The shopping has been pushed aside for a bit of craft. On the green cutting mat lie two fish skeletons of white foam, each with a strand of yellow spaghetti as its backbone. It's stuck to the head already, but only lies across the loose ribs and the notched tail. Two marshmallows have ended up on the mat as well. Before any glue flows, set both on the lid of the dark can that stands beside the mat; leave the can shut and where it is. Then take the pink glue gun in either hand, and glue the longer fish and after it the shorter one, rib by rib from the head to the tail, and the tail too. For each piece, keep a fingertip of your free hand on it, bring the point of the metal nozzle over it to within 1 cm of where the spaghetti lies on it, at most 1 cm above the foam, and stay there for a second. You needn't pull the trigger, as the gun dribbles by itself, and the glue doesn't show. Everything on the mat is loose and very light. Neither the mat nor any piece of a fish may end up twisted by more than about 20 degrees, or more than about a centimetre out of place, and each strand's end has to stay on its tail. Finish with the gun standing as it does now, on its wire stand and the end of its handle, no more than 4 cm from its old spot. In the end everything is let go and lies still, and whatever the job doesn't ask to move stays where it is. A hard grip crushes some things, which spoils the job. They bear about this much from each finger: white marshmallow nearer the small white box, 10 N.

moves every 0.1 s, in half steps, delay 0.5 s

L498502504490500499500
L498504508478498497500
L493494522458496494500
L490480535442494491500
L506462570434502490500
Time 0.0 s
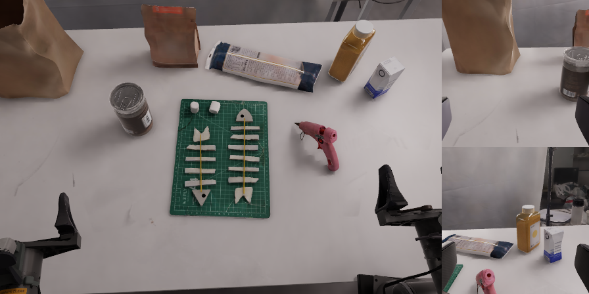C564 R577624301496506600600508504100 L418635292484518597599507515100

L522454599433508488500
L551460623441518489500
L571468632446522491500
L591486631456524492490
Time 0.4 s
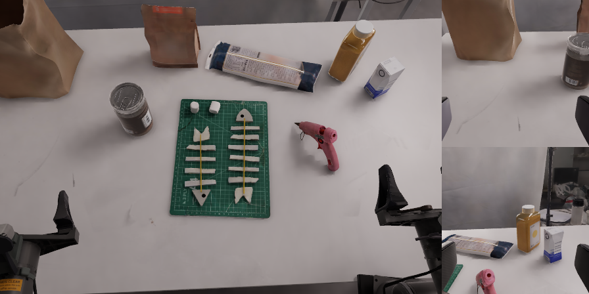C564 R577624301496506600600508504100 L418635294483534593598508515100

L601500626460524492490
L610516616466522494478
L616526609468522494483
L623536597472520496474
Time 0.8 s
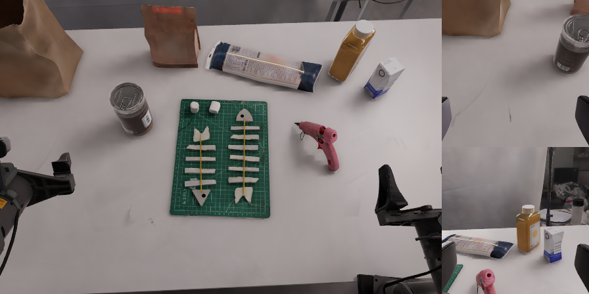C564 R577624301496506600600508504100 L421627309490566575599508507100

L627544589474520497480
L634556576476520499478
L636564566478520499486
L637574552480518499490
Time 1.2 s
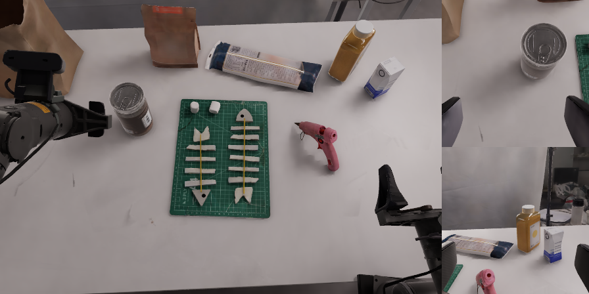C564 R577624301496506600600508504100 L437628331501581558599505491078

L636580542480518499500
L635586530482516501500
L631592521484516501500
L610590510486512501500
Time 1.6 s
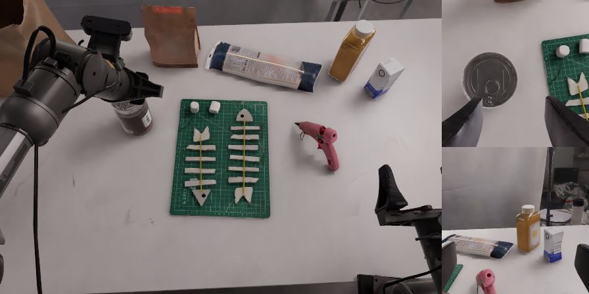C564 R577624301496506600600508504100 L457635347507589545598503478046

L590584505488510501500
L558568503492506500500
L536552502
L522528501
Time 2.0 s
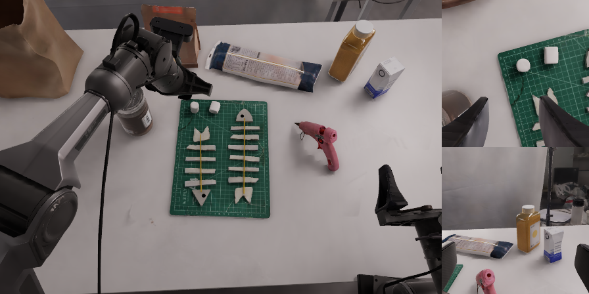C564 R577624301496506600600508504100 L478650355510593535595502468039

L518508503
L516500501
L516498499
L516498499
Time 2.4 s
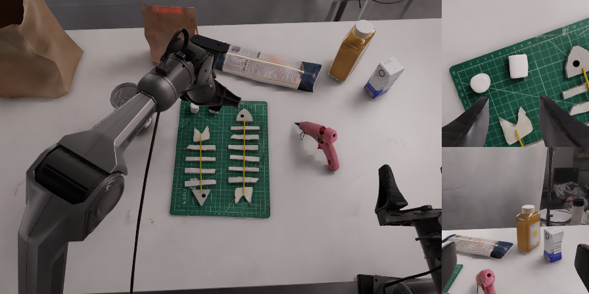C564 R577624301496506600600508504100 L490664357510596528592502462039

L514498499
L512498499
L508498500
hold
hold
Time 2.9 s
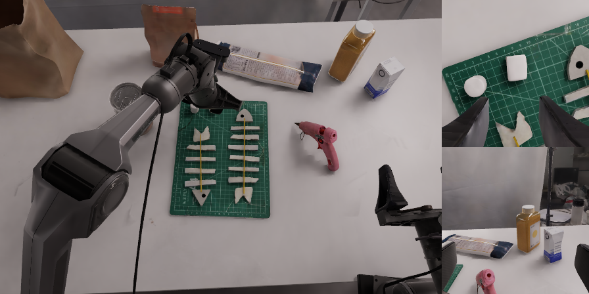C564 R577624301496506600600508504100 L491667357510596527592501462039

hold
hold
L501518512500494500500
L503532524500486500500
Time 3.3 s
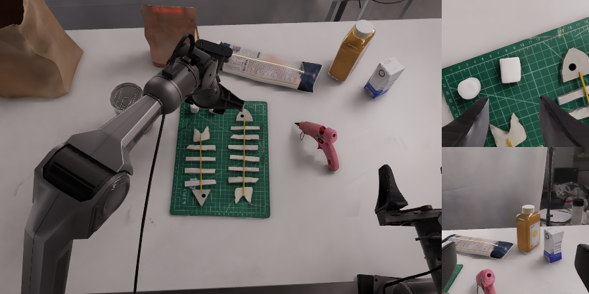C564 R577624301496506600600508504100 L492666357511595528593500462039

L502550530500482500500
L502560530500482500500
L501552526502490502500
L499542522
L499528516
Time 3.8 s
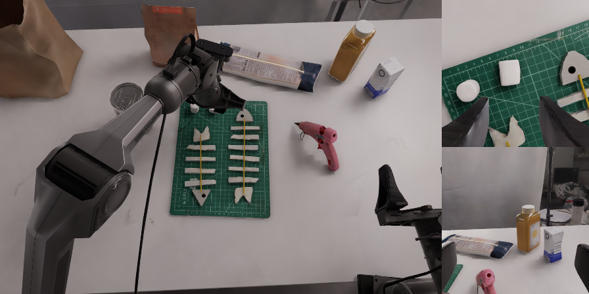C564 R577624301496506600600508504100 L493668358511595528593500464039

L499518514
L497508510502500500479
L496502508502500502479
L494498506502500502490
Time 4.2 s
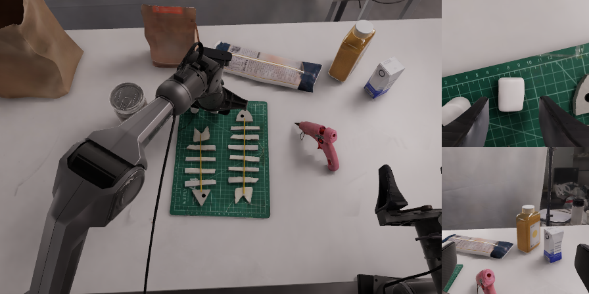C564 R577624301496506600600508504100 L494677361509596528596499472039

L494498504
L494498504
L494498504
L494498504
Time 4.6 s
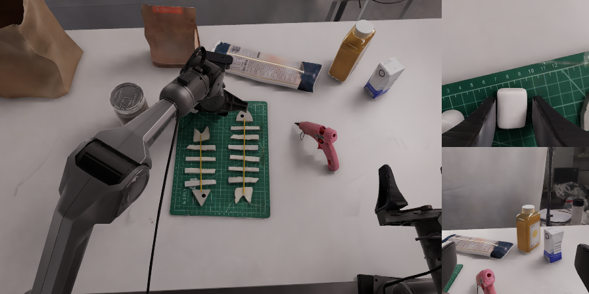C564 R577624301496506600600508504100 L495681363509596528596499472024

L494498502
L496498502
hold
hold
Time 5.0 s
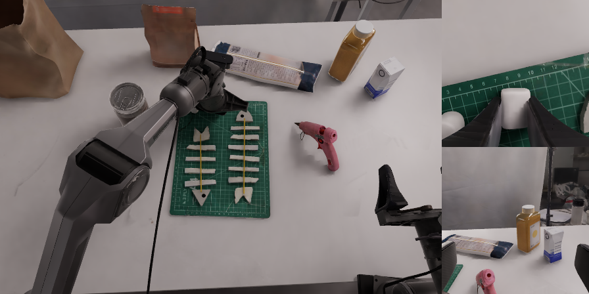C564 R577624301496506600600508504100 L495681363509595528596499472019

L498476500
L496454498
L472418492
L449386487500498500500
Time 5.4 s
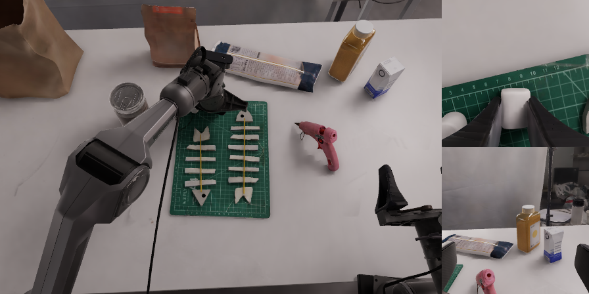C564 R577624301496506600600508504100 L494681363509595529596500472019

L413374485500494500500
L389380480498494500500
L373398475496494500500
L367410470496494502500
L366426468496494502500
